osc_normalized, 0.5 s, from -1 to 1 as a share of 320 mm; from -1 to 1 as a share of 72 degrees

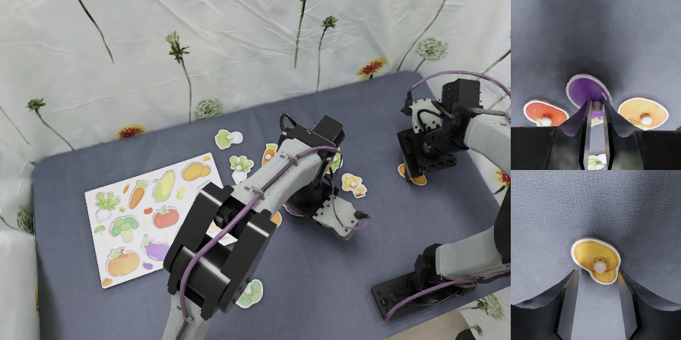R 236 -358 28, 30 -1 -95, -2 -100 0, 43. L 234 -72 35, -21 -15 -97, -53 85 -2, 12. Camera -13 106 822, 41 -13 -90, -31 -95 0

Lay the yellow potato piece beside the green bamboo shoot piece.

[-0.017, 0.000, -0.017, -0.003, 0.031, -0.004, -0.01, 0.013, -0.007, -0.013, 0.006, -0.012, 0.000, 1.00]
